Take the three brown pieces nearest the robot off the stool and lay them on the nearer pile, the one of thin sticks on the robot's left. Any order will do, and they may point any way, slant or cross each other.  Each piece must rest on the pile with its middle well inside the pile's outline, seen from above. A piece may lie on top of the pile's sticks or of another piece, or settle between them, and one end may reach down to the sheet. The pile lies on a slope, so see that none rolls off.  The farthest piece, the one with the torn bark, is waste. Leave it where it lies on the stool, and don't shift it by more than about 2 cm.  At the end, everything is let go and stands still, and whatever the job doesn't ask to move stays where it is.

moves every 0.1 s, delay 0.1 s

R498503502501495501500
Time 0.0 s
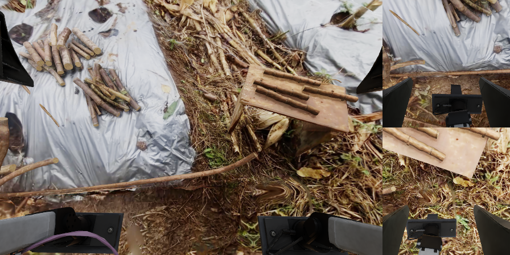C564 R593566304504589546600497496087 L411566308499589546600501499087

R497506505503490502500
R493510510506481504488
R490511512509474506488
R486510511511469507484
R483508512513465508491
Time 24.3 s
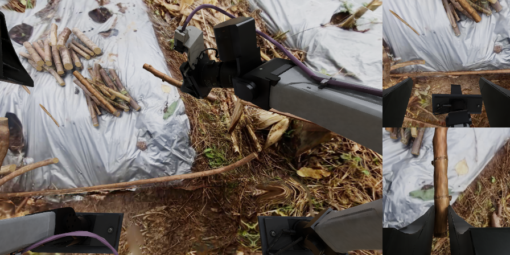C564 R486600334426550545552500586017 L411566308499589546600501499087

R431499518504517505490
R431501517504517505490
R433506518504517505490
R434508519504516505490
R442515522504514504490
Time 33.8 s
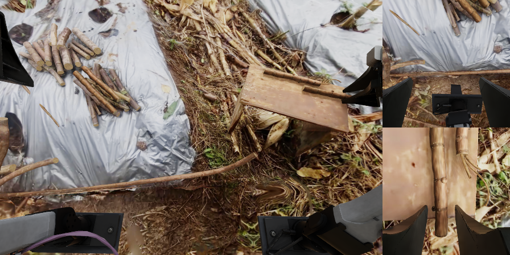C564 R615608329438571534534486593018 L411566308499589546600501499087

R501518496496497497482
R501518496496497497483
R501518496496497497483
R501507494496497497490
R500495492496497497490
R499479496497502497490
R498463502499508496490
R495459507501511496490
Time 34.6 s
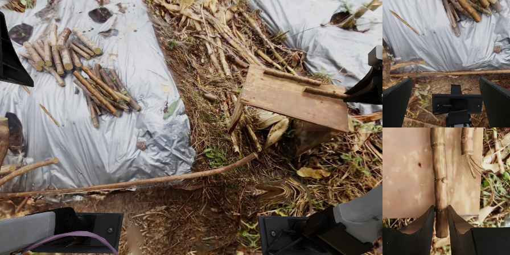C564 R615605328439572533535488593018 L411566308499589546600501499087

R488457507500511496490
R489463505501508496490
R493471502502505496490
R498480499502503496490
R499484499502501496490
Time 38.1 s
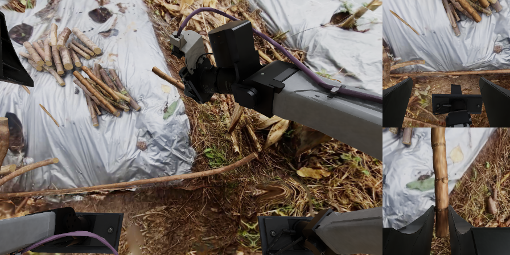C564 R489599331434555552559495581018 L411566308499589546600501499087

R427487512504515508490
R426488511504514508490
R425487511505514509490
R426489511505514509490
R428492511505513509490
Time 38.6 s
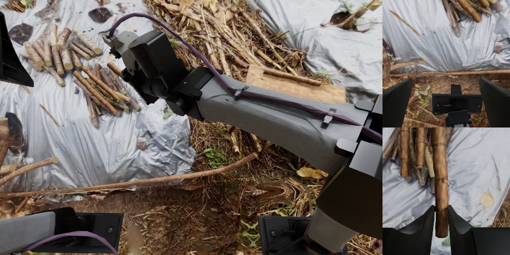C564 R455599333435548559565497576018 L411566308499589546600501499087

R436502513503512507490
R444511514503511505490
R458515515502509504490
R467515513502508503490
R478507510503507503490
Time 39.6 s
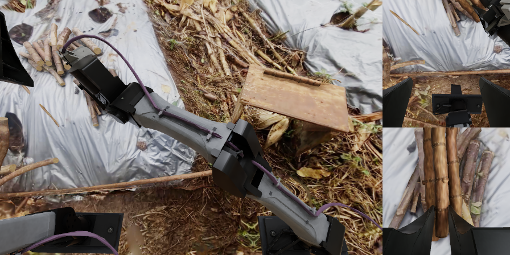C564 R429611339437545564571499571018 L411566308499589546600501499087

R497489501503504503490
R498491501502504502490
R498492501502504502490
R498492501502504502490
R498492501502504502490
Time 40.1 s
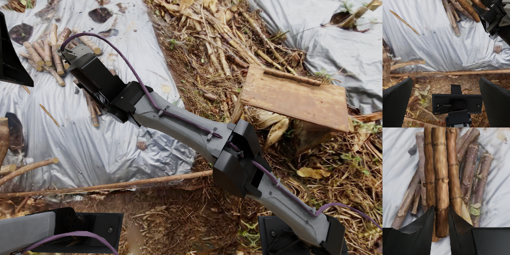C564 R429610339437544564571499571018 L411566308499589546600501499087

R498492501502504502490
R498492501502504502490
R498493501502504502490
R498493501502504502490
R498494501502503502490
R498494501502503502490
R498495501502503501490
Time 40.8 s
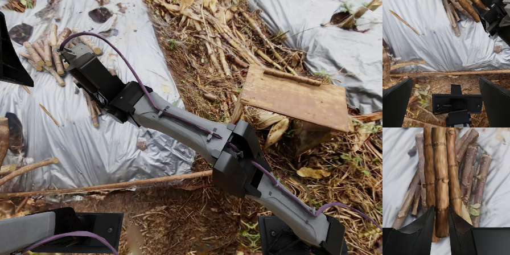C564 R429610339438544565572499570018 L411566308499589546600501499087

R498495501502503501490
R498495500502503502490
R499495500
R499496499
R500498499
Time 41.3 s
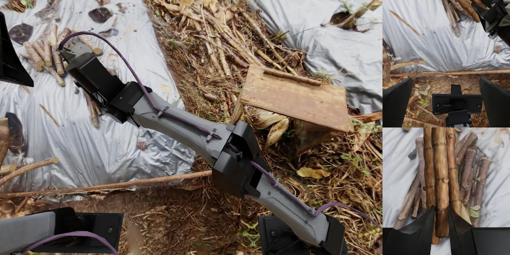C564 R428609340438542566572499569018 L411566308499589546600501499087

R500498499
hold
R500498499
R500498499
hold
R500498499
R500498499
R500498499
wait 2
R501497500
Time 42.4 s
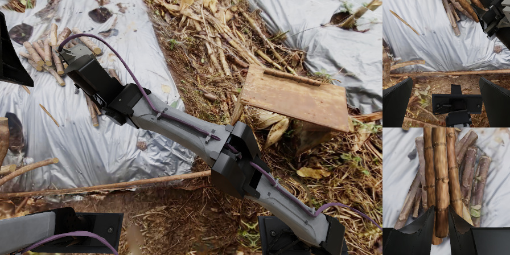C564 R428610339439542567573498568018 L411566308499589546600501499087

R501495501
R501494500
R500492500
R500493500
R500492500
R500492500
R499497501
R498501501500500500490
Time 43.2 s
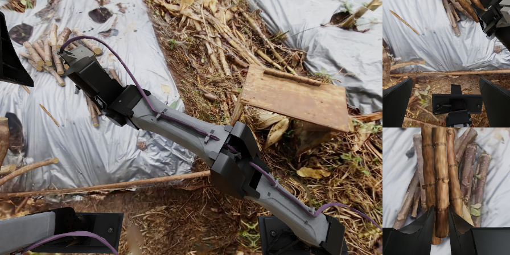C564 R428610340439542567574498567018 L411566308499589546600501499087

R498506501
R497510502499500499490
R497509502
R497508501
R498504501499500500514
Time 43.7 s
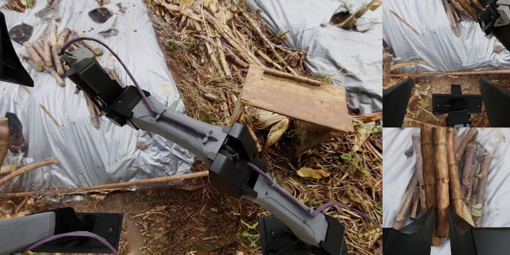C564 R428613340440544567574498567018 L411566308499589546600501499087

R498499501500500501510
R498498501500500501508
R498500501
R498500501
R498500501
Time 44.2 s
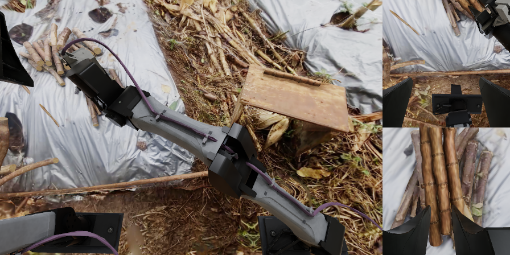C564 R428612340440543567574499567028 L411566308499589546600501499087

R498494501501499501500
R498485501502499502500
R498475501507500507500
R498465501513500512500
R503458498510500507540
R505445497506499502540
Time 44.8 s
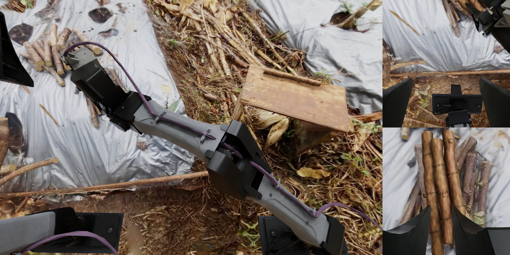C564 R427611341438533571575500566044 L411566308499589546600501499087

R503439498505499502540
R501436501506499505520
R500446501506499506512
R501458500504499504500
R501463500504499504500
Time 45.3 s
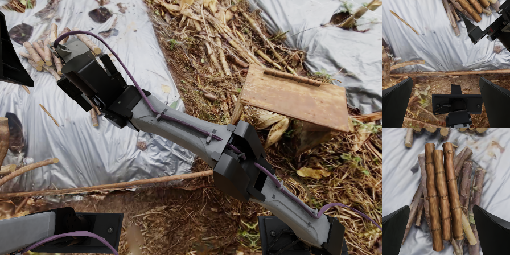C564 R427604340438534571575498566086 L411566308499589546600501499087

R500462500504499504500
R501466500504499504500
R500466500504499504500
R501470500504499504500
R501469500504499504500
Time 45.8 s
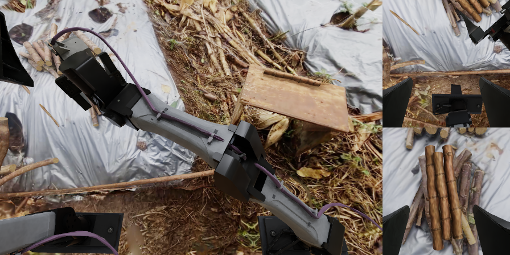C564 R427602340438533571575499566086 L411566308499589546600501499087

R501471500504499503500
R502472500503499502500
R502472500503499502500
R502471500503499503500
R501470500504499504500
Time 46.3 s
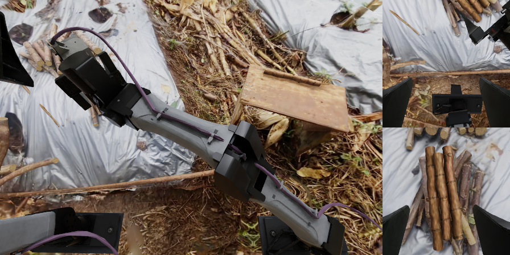C564 R427602340438533571575499566086 L411566308499589546600501499087

R501471500504499503500
R502472500503499503500
R502473500503499502500
R502473500503499502500
R502472500503499502500
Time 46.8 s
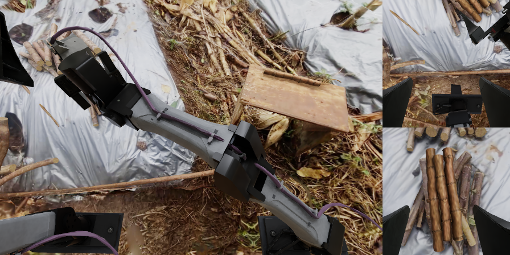C564 R427601340438533571575499566086 L411566308499589546600501499087

R501471500504499503500
R501470500504499503500
R500500500500500500500
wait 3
R500488499501499501500
R500477499503498502500
R500473499503498503500
R501468499504498504500
R501469499504498504500
R501470499503498503500
R502473498503498502500
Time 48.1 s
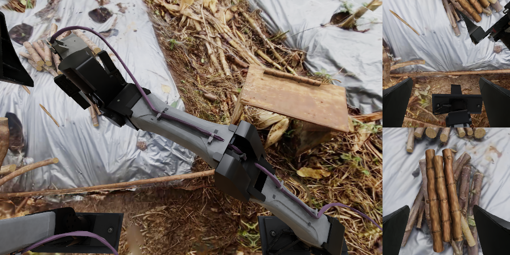C564 R427601340438532571575499566086 L411566308499589546600501499087

R501472498503498503500
R501471498503498503500
R501471498503498503500
R501471498503498503500
R501471498503498503500
R501471499503498503500
R501473498503498503500
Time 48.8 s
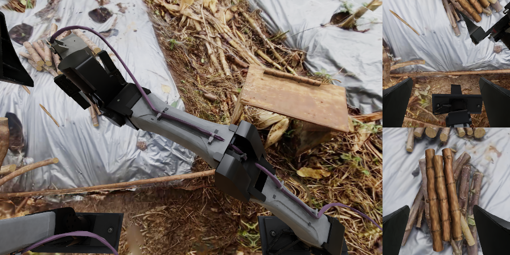C564 R427599340438531572575498566086 L411566308499589546600501499087

R501478499502498502500
R500485499
R500490500
R499489500
R499489500
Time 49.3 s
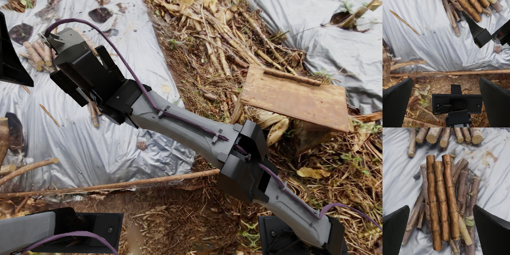C564 R428596340437530572575498566086 L411566308499589546600501499087

R499489500
R499489500
R499489500
R499489500
R499489500
R499489500
R499489500
R499489500
R499489500
R499489500
R499490500
R500492500
R500496501
R501497501
R501497501
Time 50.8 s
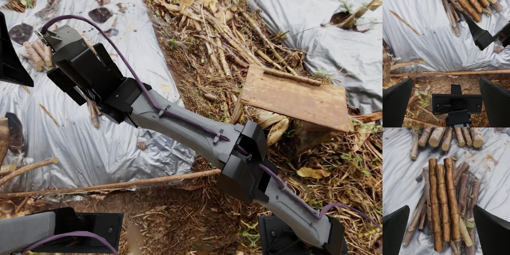C564 R427594340436529571574498567086 L411566308499589546600501499087

R501497501
R501497501
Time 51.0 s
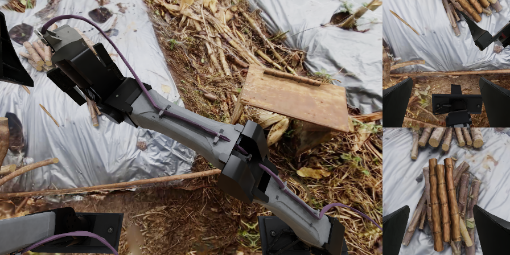C564 R427594340436529571574498567086 L411566308499589546600501499087

done
